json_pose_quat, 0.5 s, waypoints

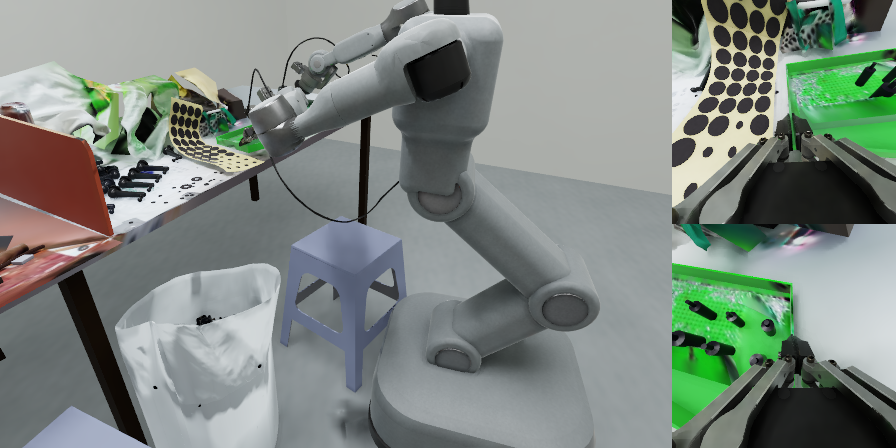R 658 -486 26, 59 -1 -81, -1 -100 0, 3. L 670 -204 25, 76 -24 -60, -30 -95 0, 3. Camera -79 984 472, 28 -83 -49, -95 -32 0
{"right": {"position": [0.658, -0.486, 0.026], "rotation": [0.003, 0.951, -0.005, 0.309], "gripper": 0.003}, "left": {"position": [0.670, -0.204, 0.025], "rotation": [0.066, 0.884, -0.138, 0.441], "gripper": 0.003}}

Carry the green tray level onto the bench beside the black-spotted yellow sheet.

{"right": {"position": [0.658, -0.485, 0.025], "rotation": [0.004, 0.951, -0.009, 0.308], "gripper": 0.018}, "left": {"position": [0.669, -0.204, 0.024], "rotation": [0.066, 0.885, -0.136, 0.441], "gripper": 0.018}}
